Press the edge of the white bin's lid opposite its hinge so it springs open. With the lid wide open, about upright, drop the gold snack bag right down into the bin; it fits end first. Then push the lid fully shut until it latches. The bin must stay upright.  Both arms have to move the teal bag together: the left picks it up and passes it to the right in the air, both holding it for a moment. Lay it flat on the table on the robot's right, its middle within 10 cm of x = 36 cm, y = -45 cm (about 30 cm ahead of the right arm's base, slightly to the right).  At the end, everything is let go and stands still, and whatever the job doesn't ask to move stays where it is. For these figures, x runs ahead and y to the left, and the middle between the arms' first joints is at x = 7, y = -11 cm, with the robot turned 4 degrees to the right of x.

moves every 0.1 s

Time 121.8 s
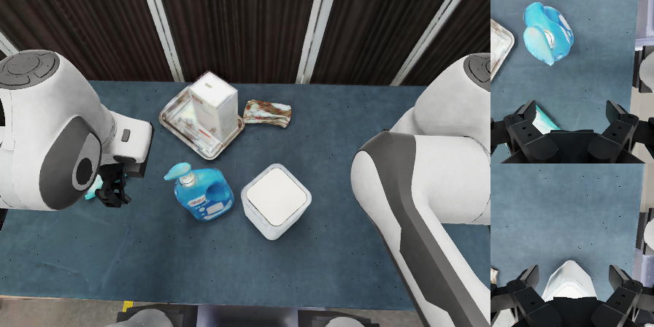C568 R563648295500600499495499400085e558565177 L439650300499600497492497400085e433564183

R488508499500493500460
R475516497500485500460
R463524496500478500460
R456530495501475500460
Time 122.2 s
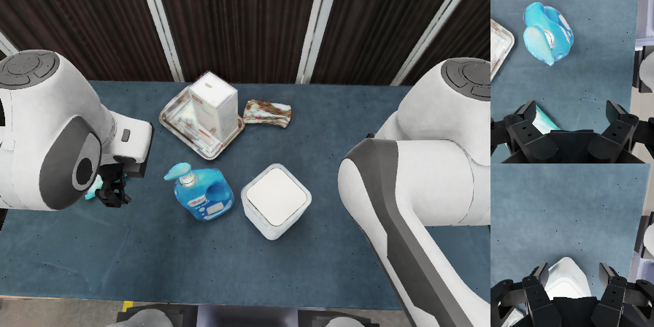C568 R557651295501600499508499400057e559564177 L439650300499600497492497400085e433564183

R454533494501474501460
R455533494501474501460
R456532494501473501460
R456532494500473501466
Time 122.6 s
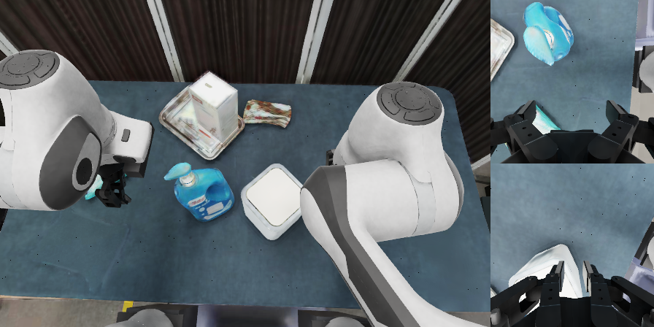C568 R544659293502600499533499406019e562563179 L439650300499600497492497400085e433564183

R458530495500475502476
R462527495500478502485
R468524496500481502495
R479517497500487502500
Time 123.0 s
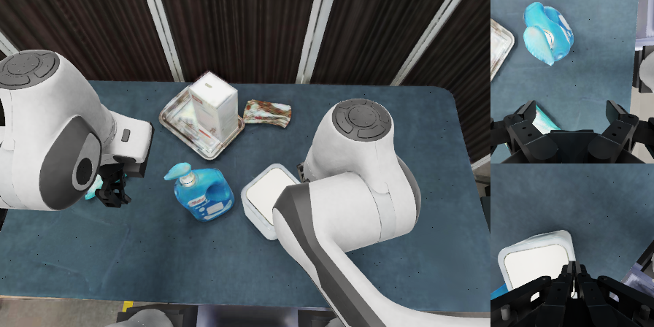C568 R535665292502600499550499414001e564562184 L439650300499600497492497400085e433564183

R482515497500489502500
R484513498501490502500
R484512497501490502499
R485512496501491501499
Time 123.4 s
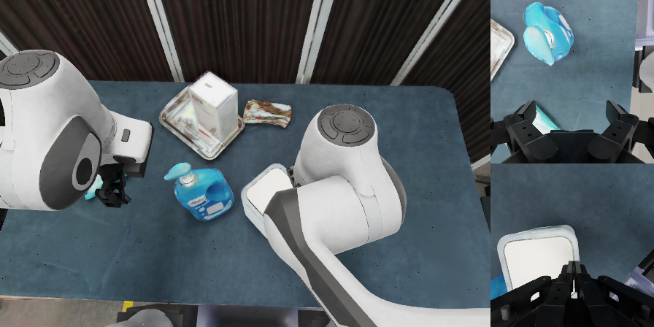C568 R531668292501600500558499419001e564561186 L439650300499600497492497400085e433564183

R486511496500492501499
R487511496500493501499
R488511497500493502499
R488511497500493502499
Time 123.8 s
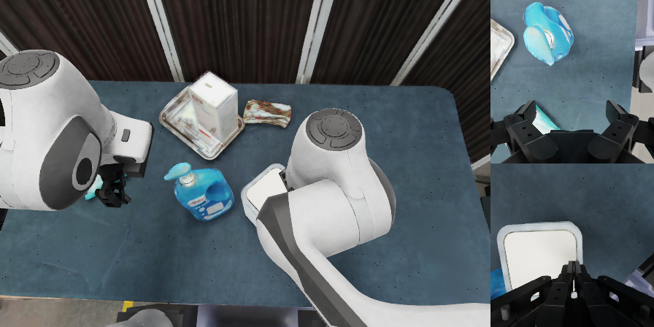C568 R528669292502600500563498422001e564560188 L439650300499600497492497400085e433564183

R490509497500495502499
R492508497500496502499
R494506497
R495505498
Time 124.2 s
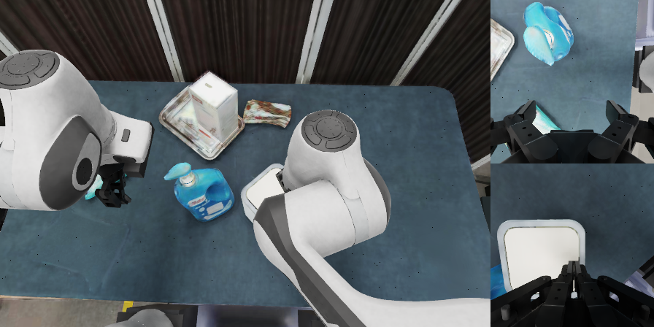C568 R526671292502600499566498424001e564560189 L439650300499600497492497400085e433564183

R496504498
R496504498
R497504497
R498503498
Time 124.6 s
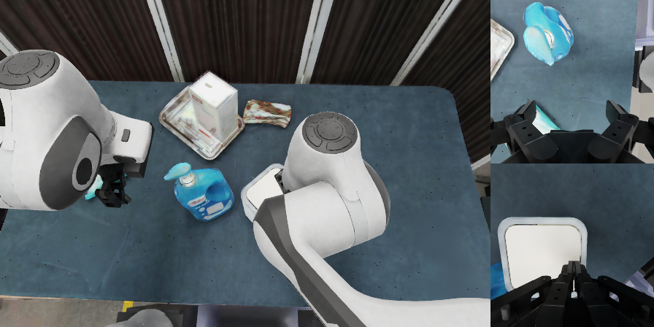C568 R526671291500600499567499425001e564560190 L439650300499600497492497400085e433564183

R499502498
hold
hold
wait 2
R498507501
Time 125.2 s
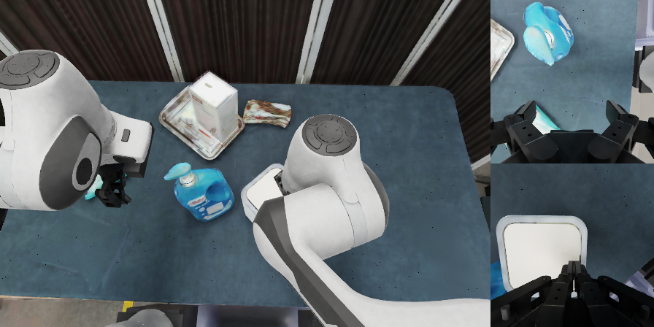C568 R525672291500600500567500426001e564560190 L439650300499600497492497400085e433564183

R495515502500501500499
R494521502
R494525502
R496524501
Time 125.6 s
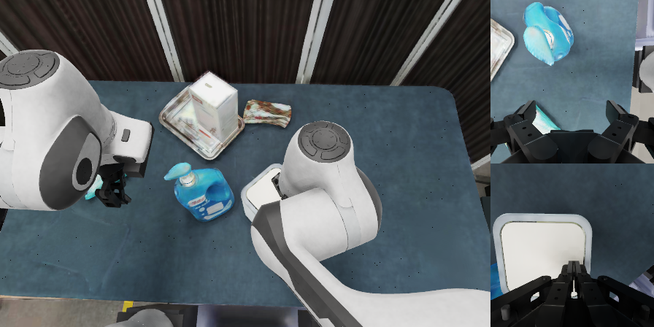C568 R524676291500600500567501426001e563559192 L439650300499600497492497400085e433564183

R497522501
R498517501
R498514501 L500499500
R498512501
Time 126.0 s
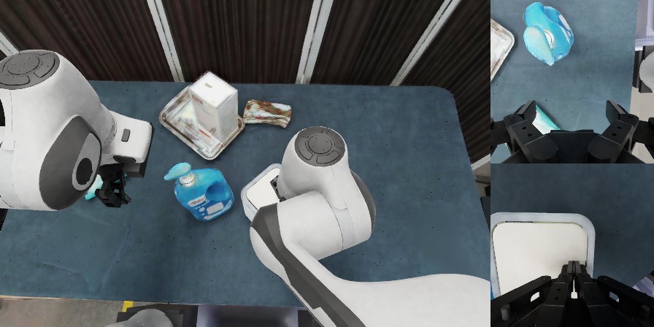C568 R524681292500600500567500426001e562558196 L439650300499600497492497400085e433564183

R499514501
R499514500
R499513500
R499500500 L509502511499497501460
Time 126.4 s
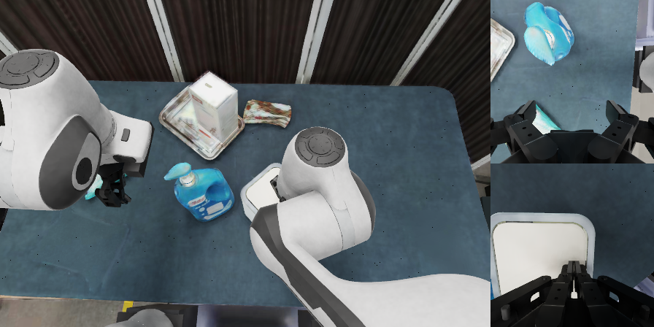C568 R524681292500600501567501426001e562558196 L439650300499600498492498400085e433564183

R499487499 L517504524499495501460
R499476499 L525506534499492502460
R500463499 L531509541498491501460
R501453498 L535512545497490501460
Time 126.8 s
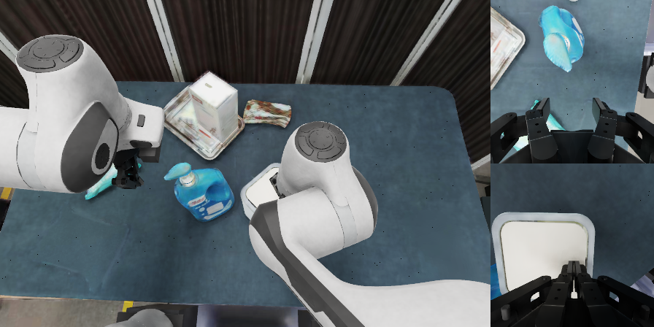C568 R523676292500600500568500426001e563559193 L444651307497600498499498400048e434561191

R502449496 L535512545496491500460
R507453505501500502540 L535512546496491500460
R511459515502498505540 L535512546497491500467
R514466522503496507540 L535511546497491500476
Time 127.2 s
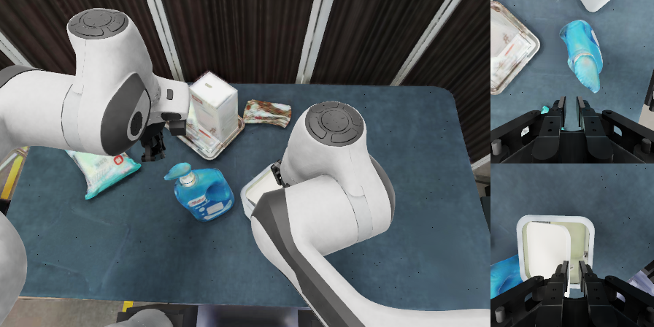C568 R523665294498600503568504427014e565561187 L451653317495600496506497400014e436557205

R516474531503494509540 L535511545497491500486
R515479537503492511540 L535511546497492500495
R514482543504491512540 L534511546498493500500
R512489548505491512540 L534511546498493500500
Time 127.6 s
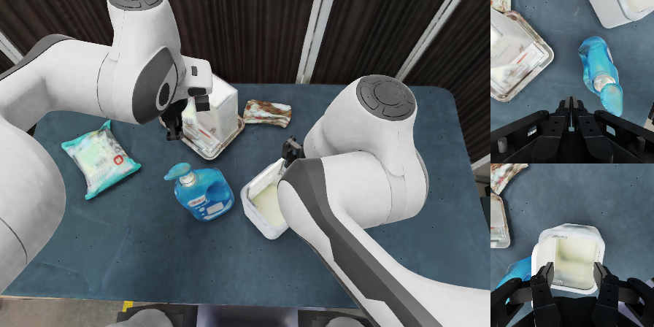C568 R528658303487599508572515432049e568561188 L460655329495600494514495401001e438556220

R509496550505490512536 L533511547498494501500
R507502550504490511527 L531511546498495501499
R505510550504490511517 L531511547498495502499
R504516551504490511509 L531511546498496502499
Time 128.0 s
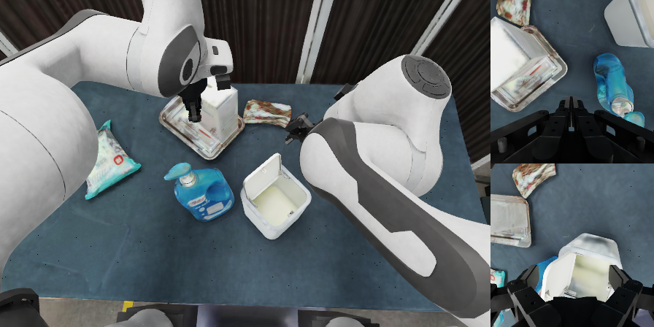C568 R530657317471595513576531442085e569558199 L470657342496600494519495402001e440559235

R503520550505491511500 L530511545498496502499
R503525550505491510500 L529511543497495502499
R503528550505491510500 L528512542497494503499
R503530550505490509500 L528513543496494503499
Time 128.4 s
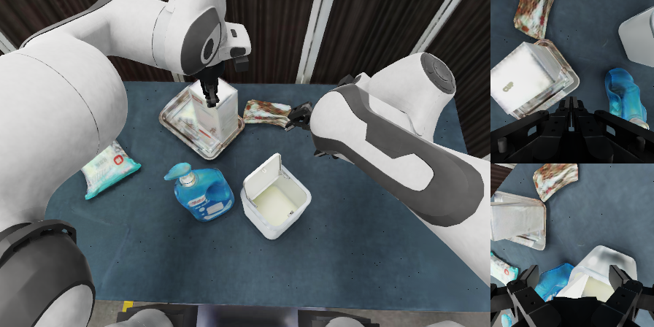C568 R531663328458589515575544451085e567557213 L478659354496600494524495403001e442563248

R503523540503493506500 L521511532497496503499
R503524541504493505500 L521513532497495503499
R502524543504492507500 L522514533497493503499
R501526546505491509500 L524515537497491503499
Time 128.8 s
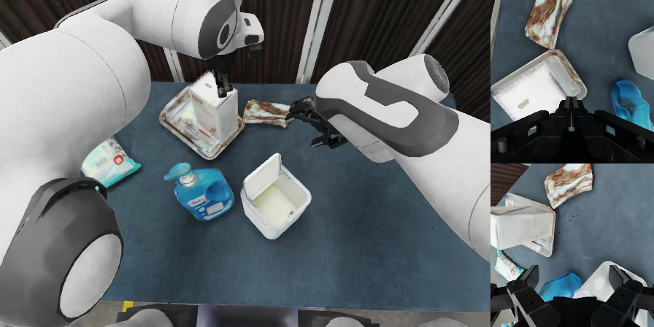C568 R531669337451585517575551458085e563557224 L483662361495600492528494404001e445567257

R502522537503492506500 L519513530497493503499
R503524539503492506500 L520516531497492503499
R501525541504491508500 L520519533496491504499
R501527545505490510500 L523521537496489504499
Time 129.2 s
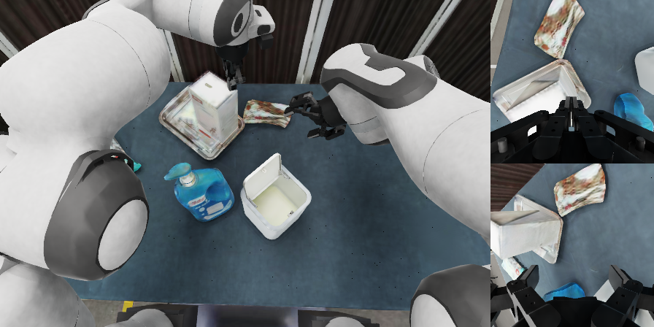C568 R531676346443580517573559465085e557560237 L489665369495599490535493407001e448574267

R504522537503492508500 L518518531497491504499
R505525539503492508500 L519521533497490504499
R503526541503491509500 L519522534497488505499
R501528545505490511500 L521524538497486505499
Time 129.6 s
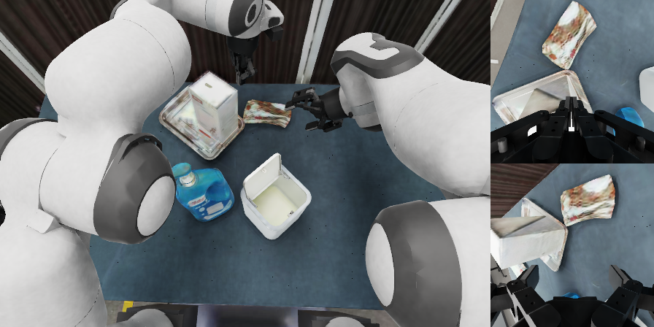C568 R532682355435574517569567473085e553566250 L495669377495599487544491411001e452583276

R502523536503491508500 L517520531498490505499
R502528537503491508500 L511515523499494504499
R502529538504491509500 L505510514499497503499
R501530540504491510500 L501504508499498503499
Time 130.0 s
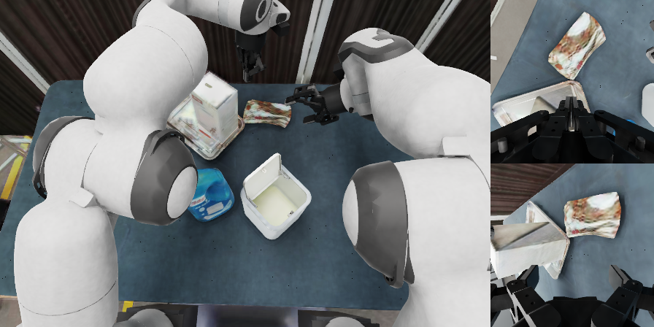C568 R532690365428567515565574482085e552575264 L499674383494599485551490415001e456594284

R502526533503492508500 L499501505500498503499
R502525529503493507500 L498501504
R501521526503493507500 L500502502
R500518523502494507500 L500503501
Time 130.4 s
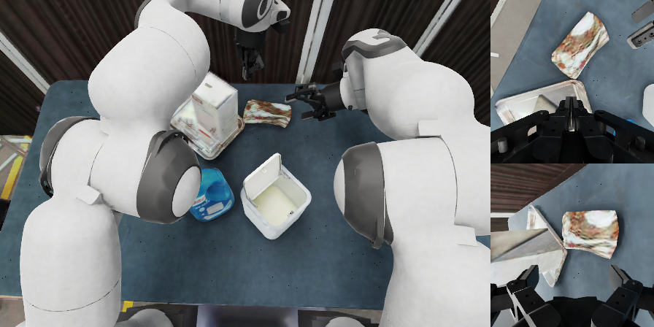C568 R533697372423563514561578487085e553584273 L499673384492599485552492415001e457596284

R501515520502494506500 L500504500
R502514517501495505500 L500503500
R501511515501495505500
R501509513501496505500
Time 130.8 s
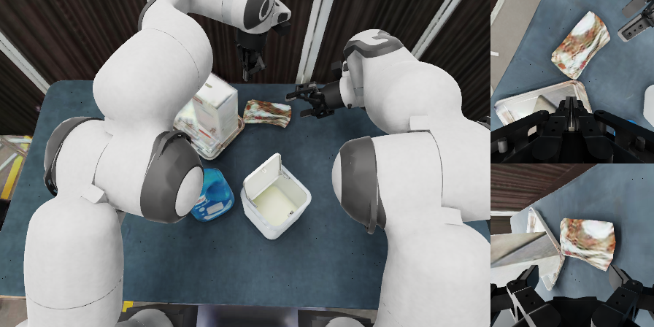C568 R533701376421560513559580490085e554590278 L499675385491598485553492415001e458597285

R500508512501496504500 L499498500
R501508511501496504500
R501508510501496504500
R501506507500496504500
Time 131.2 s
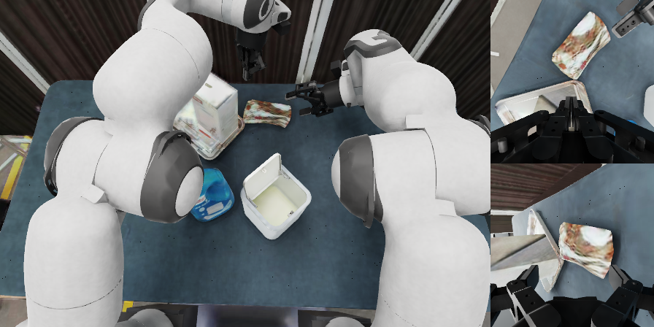C568 R533703379420558512558581492085e555593280 L499674385491599485553492415001e458597285

R501504505500497503500
R501503503500497503500
R500501502500498503500
R500500502500498503500
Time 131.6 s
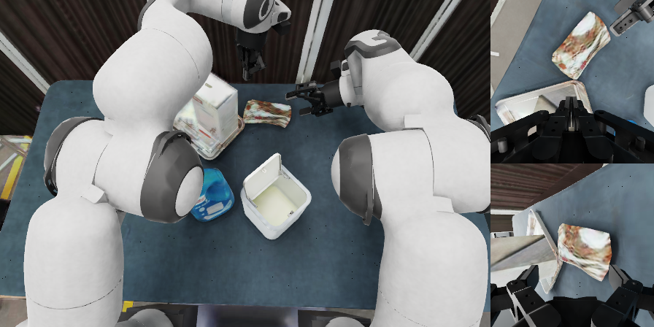C568 R534704379419558512558581493085e556594281 L499674385491599485553492415001e458597285

R500500502499498503500
hold
R501501501
hold
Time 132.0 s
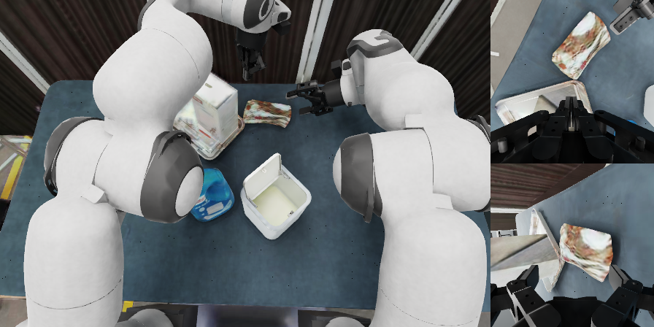C568 R534704380418556511555583494085e557596282 L499674385491599485553492415001e458597285

hold
hold
hold
hold
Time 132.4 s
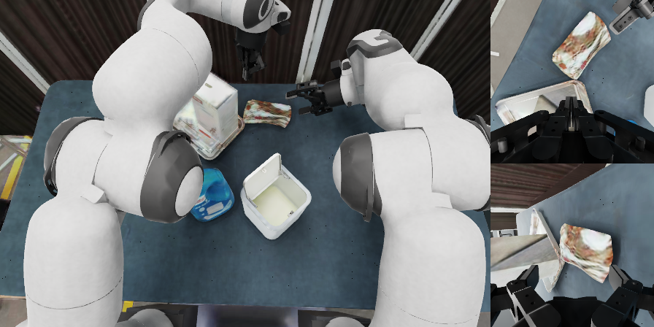C568 R533704380417555510555583494085e557596283 L499674385491599485553492415001e458597285

hold
hold
hold
L500501498
L500501498
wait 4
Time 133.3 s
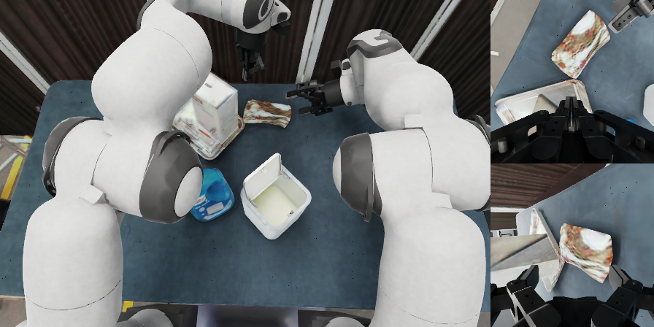C568 R533704380417556510555583494085e557596283 L499674384491598485553492415001e457597285

hold
hold
hold
L501515501
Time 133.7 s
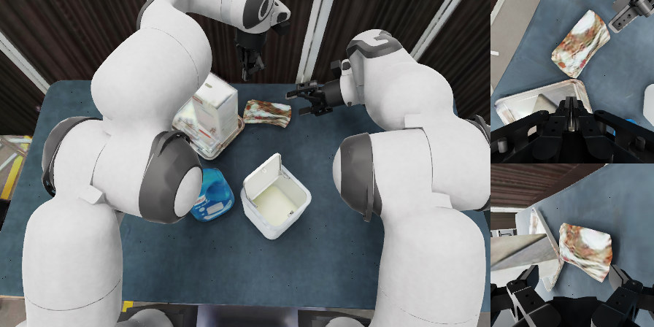C568 R534704380418556510555583493085e557596283 L498674384491598485553492415001e457597285

L501530501
L502544502
L502552504
L502556505
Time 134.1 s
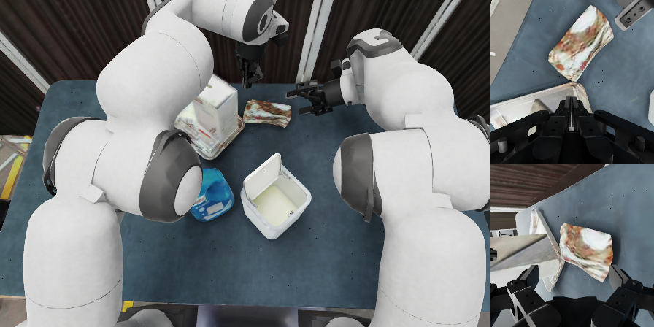C568 R534704380418556510555583493085e557596283 L498682383491598484552491415001e457597285

L502557507
L502557508
L501556509
L501554510
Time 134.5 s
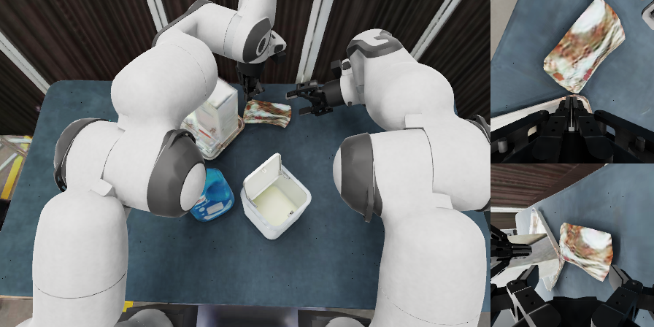C568 R534704379418556510555583493085e557596283 L499700383492598483552490415001e458602288

L500553510
L500552510
L500546510
L500540510
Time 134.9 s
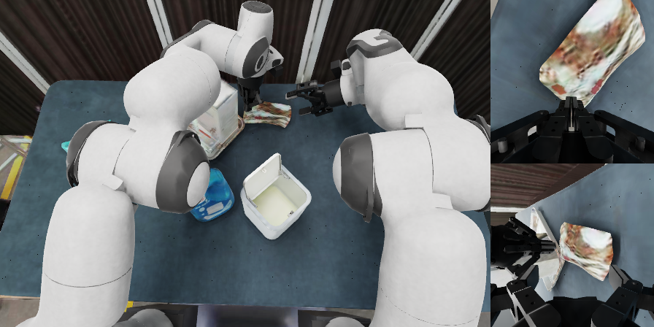C568 R534704379418556510555583493085e557596282 L499713382493598483552489415001e458608290

R499508504 L501530510
R498516508 L501522511
R496523510 L501518511
R495530513 L501519510
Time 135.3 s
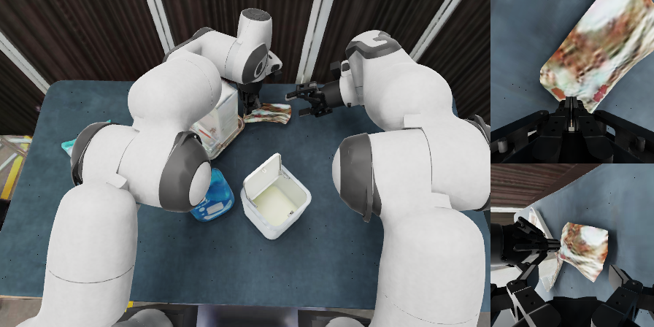C568 R533706379418556509556583492085e557597283 L499717383493598483552489416001e458610291

R492530514 L501518510
R489527515 L501518510
R486519516 L501518510
R484513516503501501500 L501517510
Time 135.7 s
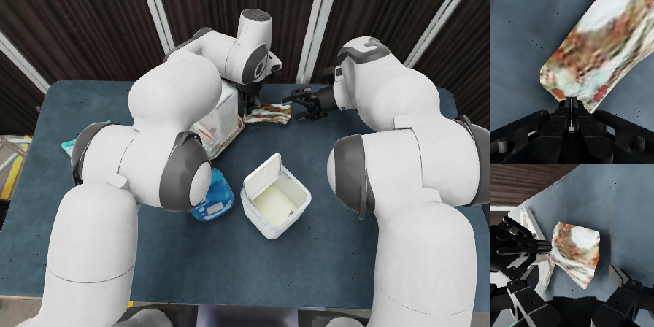C568 R531711379419558508557582492085e556600285 L499717382493598483552489415001e458610291

R482508516503502501500 L501517510
R481506516503502502500 L501516510
R481505515502502502500 L501516510
R481505514502502502500 L501516510
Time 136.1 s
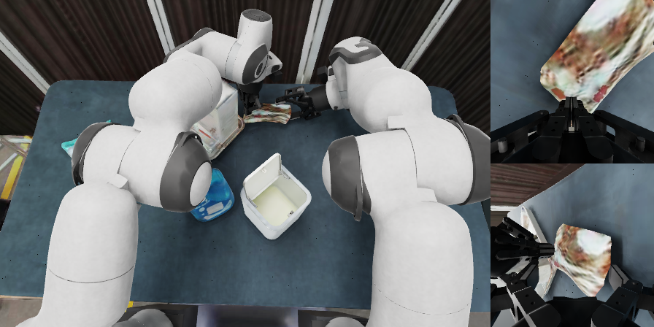C568 R526712380419558509557582493085e554600285 L499717383493598483552489415001e459610291

R488503514502502503483 L501516510
R495500513501502505483 L501516510
R500497512502502508470 L502515510
R503495512502502511479 L503515510
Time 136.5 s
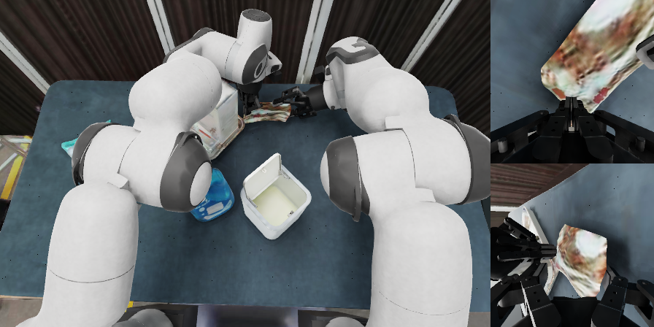C568 R524712381419558509557582493064e553600285 L498717383493598483552489415001e459610291

R503494511502502515472 L503515509
R503494510503501517481 L503514509
R501496511504501517477 L504514509
R500498511505500517487 L504513508
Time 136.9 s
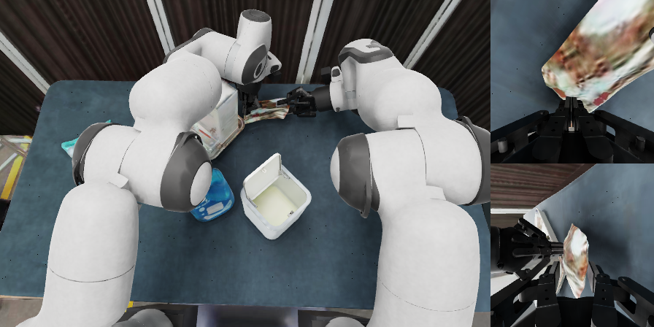C568 R526709381413547510547588492031e558602286 L498718383492598483552490415001e459611291

R498499512505500514473 L505513508
R497500512505500512481 L505512508
R497500512504500509476 L505497508
R497500512504500507483 L506481509
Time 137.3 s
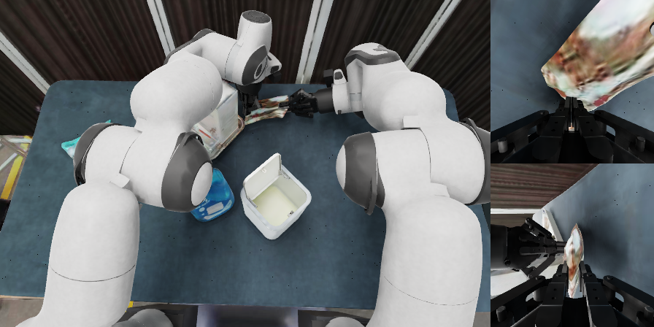C568 R526709381410542511541591493011e560604287 L498718383492598484552490415001e459611291

R496498511504500507489 L505465509
R496498511504500506489 L504466507
R497499509503500505489 L503457503
R499500506502500503490 L501451499
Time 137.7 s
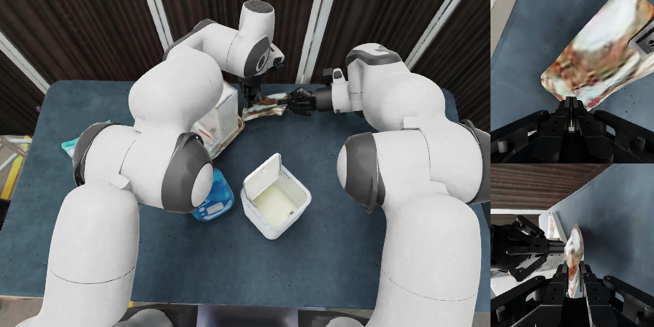C568 R525708383408537512537593495011e562606288 L500711386493599486552492415001e459610290

R502501504 L500448498
R502500502 L499455497
R502497500 L499459496
R501494499 L499464496
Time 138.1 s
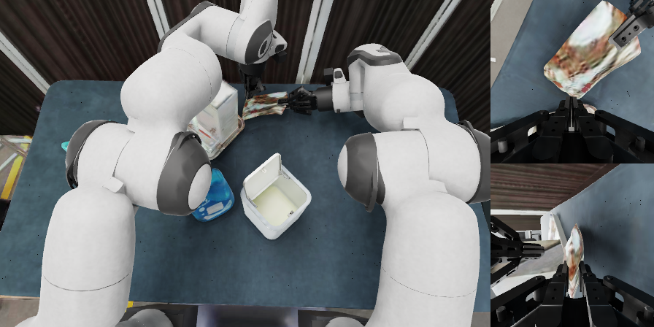C568 R525709384407536512536593496011e562608288 L500700387492599487552493415001e459606289

R500493499 L500468495
R499493498 L500471495
R500493497 L500473495
R500493496 L500476495
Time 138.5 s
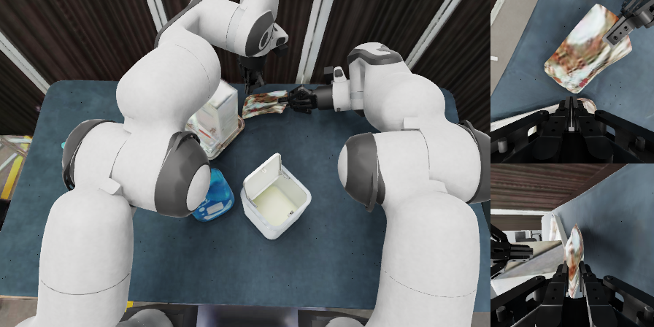C568 R525708385407536512536593497011e562608288 L500694387491599487552493415001e459604288

R500492496 L500478495
R500492496 L500479495
R500491496 L501479495
R500491496 L501479494
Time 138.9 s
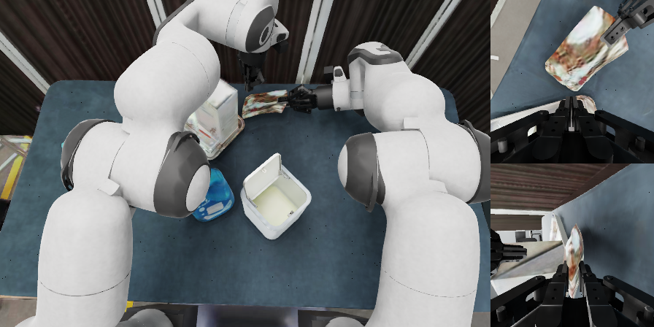C568 R525708385407536512535593497011e562608288 L500692388491599487552494415001e459604288

R500491495 L501481494
R500492495 L501484494
R500493495 L500487494
R500493495 L500488494
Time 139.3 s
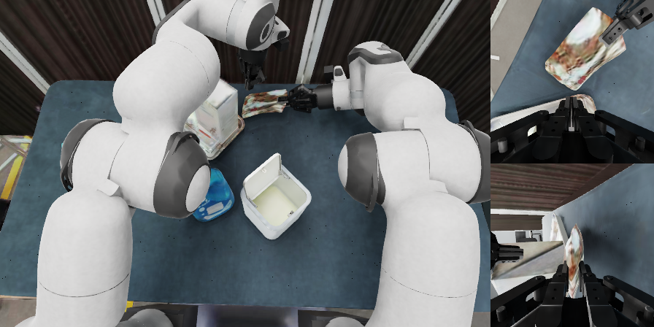C568 R525707385407535512535593497011e562607288 L500690388491599487552494415001e459603288

R500493495 L500489494
R500494494 L500489494
R500495494 L501490495
R500498494 L501492497
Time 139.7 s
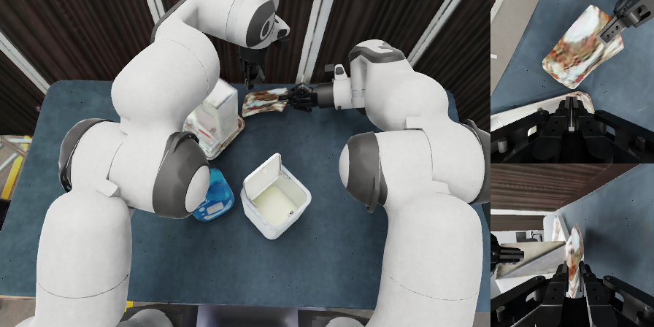C568 R525705385407535513535594497011e562606288 L500688386491599486553492415001e459602287

R500500495 L500496498
R500502496
R500503498 L499502500
R500504500 L499503500
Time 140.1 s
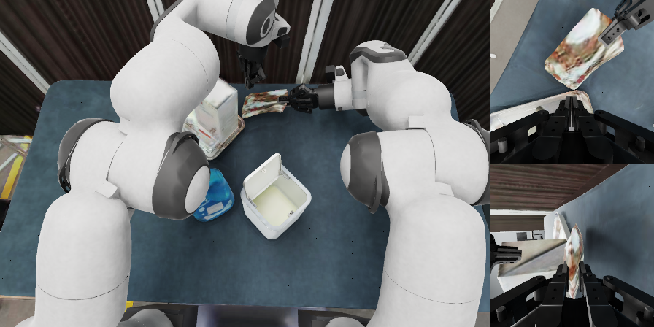C568 R525705383407535512535594496011e562605287 L500687386491599485553492416001e459602287

R500503501 L499503500
R500503502 L500503500
R501502502 L500502500
R501501502 L500502500
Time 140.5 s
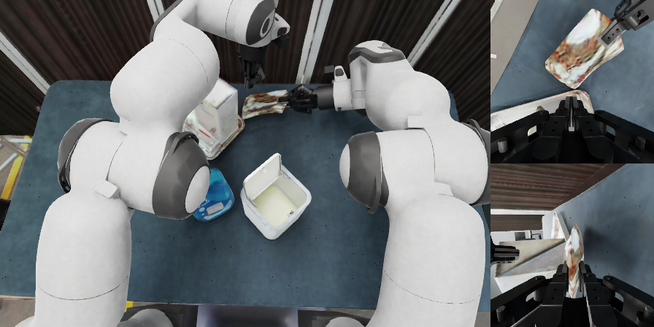C568 R525705383408536512536593496011e562605287 L500687386491599485553492415001e459602287

R501500502 L500502500
L500502500
L500502500
hold
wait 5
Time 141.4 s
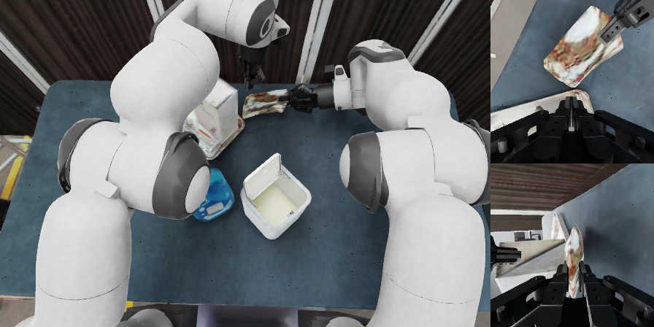C568 R525705384408537512536593496011e562604287 L500687386491598485553492415001e459602287

hold
R507483493499502498490 L498479501500499499499
R514465486498503496490 L495458500
R519451471495508491490 L480443495500493497499
R520443456493512487490 L465434490500488496499
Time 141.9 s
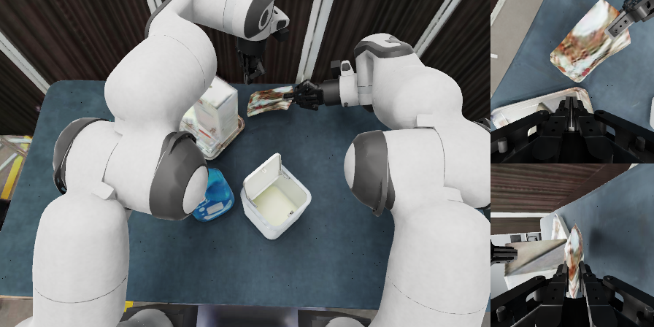C568 R529700383409540513539592493011e562600285 L500682386493599485553492416001e459600286

R516445447492513486490 L454442485499486496540
R510450442493513487490 L449455478498485497540
R507457442493512488490 L451468473498485497540
R507463443493512488490 L454480469498486497540
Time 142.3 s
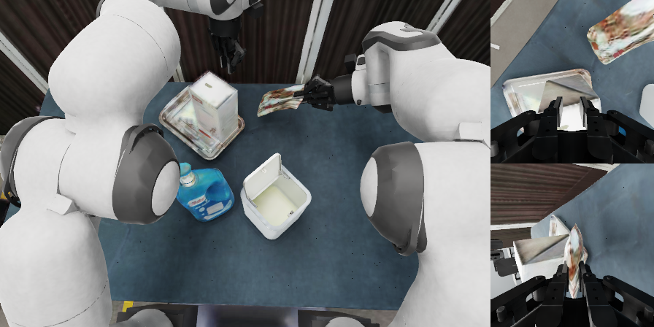C568 R535684372419555521552583480011e559578267 L484666385500599485564489424027e450588281

R508466445493511488490 L456487468498487498540
R509466447493511489490 L457491468499487498540
R508465448493511489490 L456493468500488498540
R508465449494511490490 L456495468500488498535
